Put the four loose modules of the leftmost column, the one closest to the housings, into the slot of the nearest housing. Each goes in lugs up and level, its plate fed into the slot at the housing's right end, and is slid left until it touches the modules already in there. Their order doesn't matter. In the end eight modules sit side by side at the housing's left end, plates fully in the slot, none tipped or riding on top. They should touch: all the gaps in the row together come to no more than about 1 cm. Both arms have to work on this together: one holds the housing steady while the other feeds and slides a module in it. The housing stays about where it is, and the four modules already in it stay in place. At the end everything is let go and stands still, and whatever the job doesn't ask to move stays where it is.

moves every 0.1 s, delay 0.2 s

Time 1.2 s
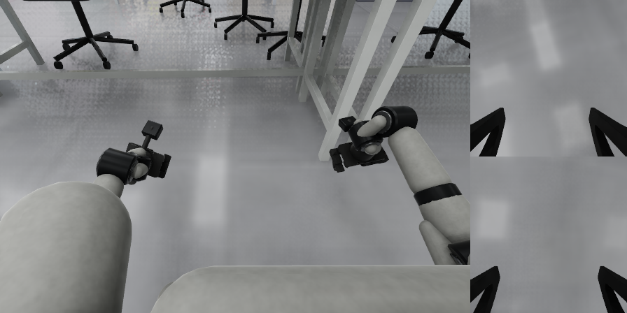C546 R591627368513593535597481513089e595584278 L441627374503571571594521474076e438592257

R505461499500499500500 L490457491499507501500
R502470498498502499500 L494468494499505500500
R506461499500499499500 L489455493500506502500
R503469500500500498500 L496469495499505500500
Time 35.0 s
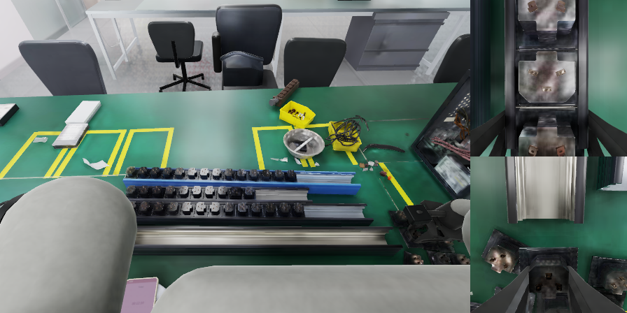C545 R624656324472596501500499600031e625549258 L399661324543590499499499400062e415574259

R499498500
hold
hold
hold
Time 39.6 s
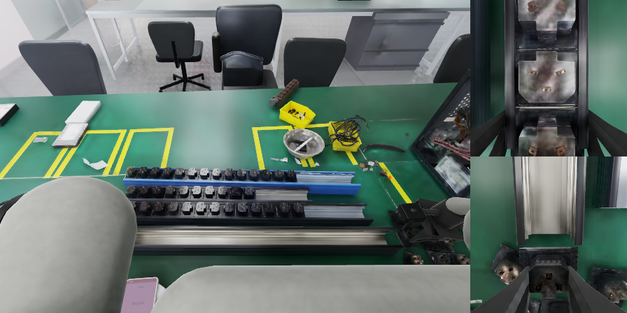C545 R619653323472596501501499600032e625544258 L399661324543590499499499400062e415574259

R497498499
R496497499
R494497499
R493498499
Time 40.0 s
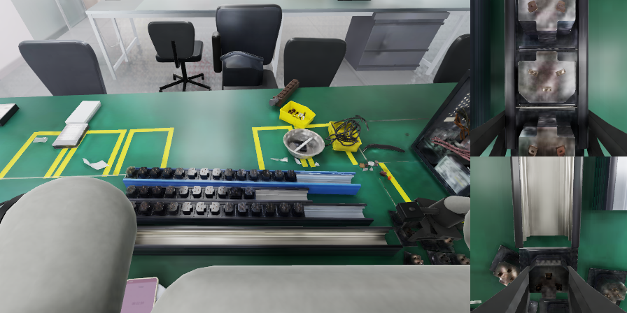C545 R619653324473596501501499600032e625543258 L399661324543590499499499400062e415574259

R493498499
R494498499
R494499499
R494499500
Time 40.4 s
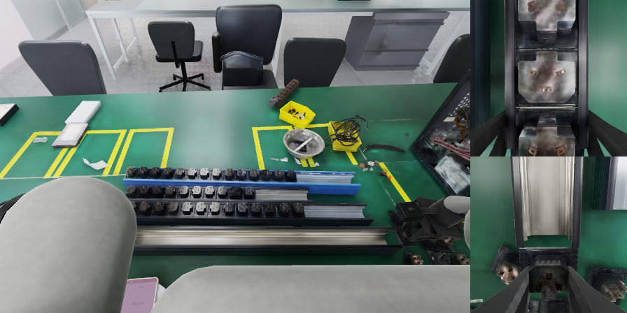C545 R618653324474597501501499600032e625542259 L398661324543590499499499400062e415574259

R494499499
R495499499
R496499499
R496499500
R496499500
R498499499
R499500499
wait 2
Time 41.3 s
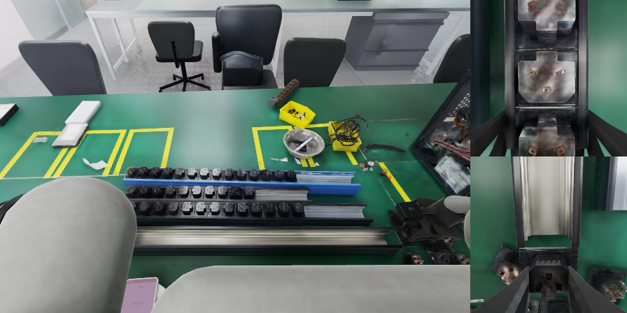C545 R618652324474597501501499600032e625542259 L398661323543590499499499400062e415574259

R497500499
R496500499
R497500499
R497500499
R497500499
R497500499
R497500499
R497500499
R497500500
R497500499
R498500499
R499500499
hold
R499501499
R498501499
R497500499
R497500499
R497500499
R497500499
R497500499
R497500499
R497500499
R497500499
R497500499
R498500499
R499501499
hold
R499501499
R498501498
R497501498
R497501499
R497501498
R497501498
R497501498
R497501498
R497501499
R497501499
R497501499
R500501498
R503501499
R508501498
R512501499
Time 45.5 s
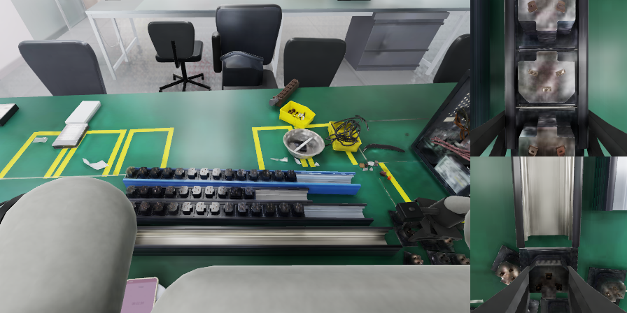C545 R618652324473596502501498600032e625542259 L398661323543590499499499400062e415574259

R512502498
R512503500
R513503501
R513504502
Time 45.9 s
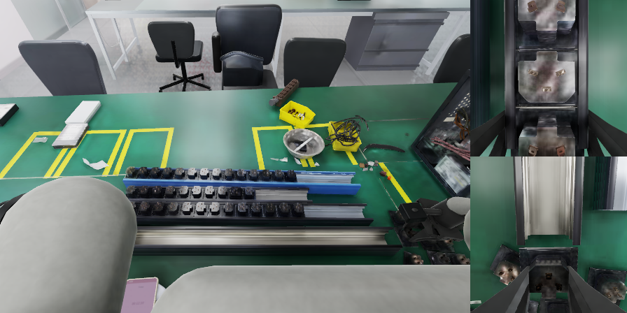C545 R619653324471596502500498600032e625543258 L398661323543590499499499400062e415574259

R513504500
R511503499
R509503499
R507501499499501497490
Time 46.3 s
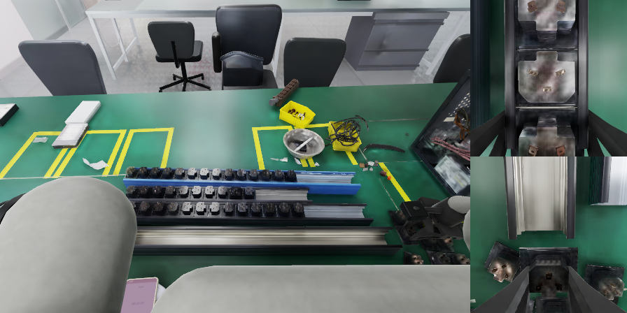C545 R621654325470595503501498600032e625546258 L398661323543590499499499400062e415574259

R506500497499501497490
R507499498
R509499498
R511500499
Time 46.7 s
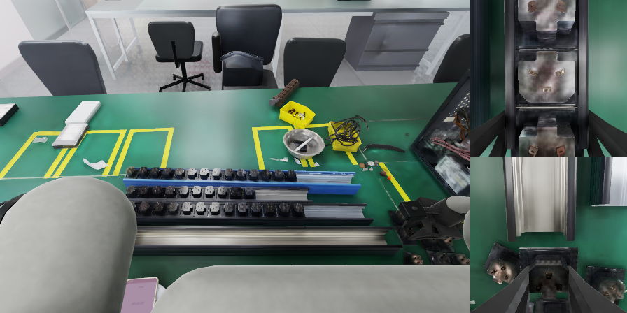C545 R620654325470595502501498600032e625547258 L398661323543590499499499400062e415574259

R510500499
R510500499
R510499499
R507499499
R505499500
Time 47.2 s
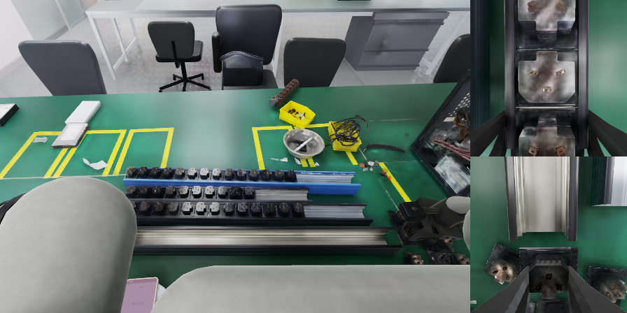C545 R620654325471596502501499600032e625546258 L398661323543590499499499400062e415574259

R504499500
R503499499
hold
hold
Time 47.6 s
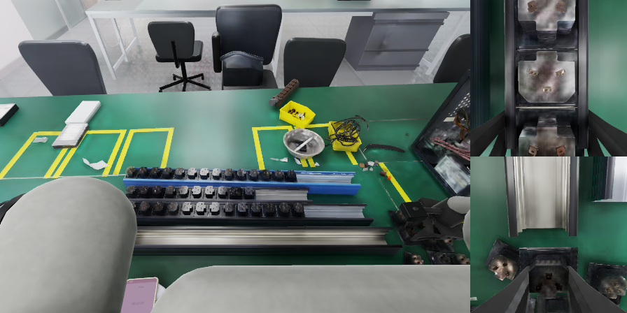C545 R621654325472596502501499600032e625546258 L398661323543590499499499400062e415574259

hold
R498498499
R495498498
R494497497
R490497498
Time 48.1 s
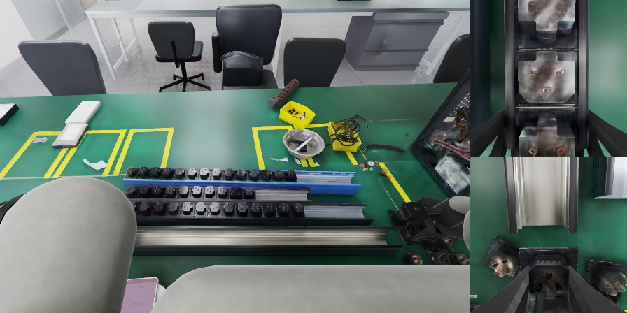C545 R622654324473596502502499600032e625546258 L398661323543590499499499400062e415574259

R494498499
R496498500
R497498501
R497497501
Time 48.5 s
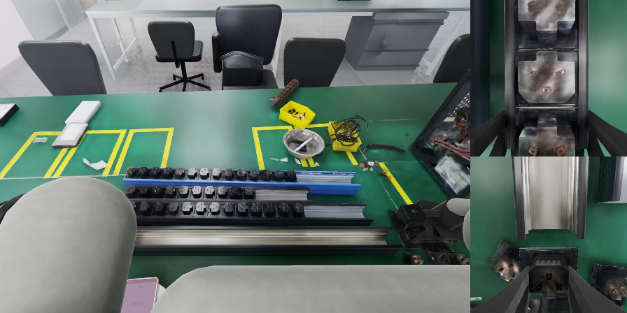C545 R621654323474596501501499600032e625544258 L398661323543590499499499400062e415574259

R497498501
R497498501
R497498501
R498498501
R499498500
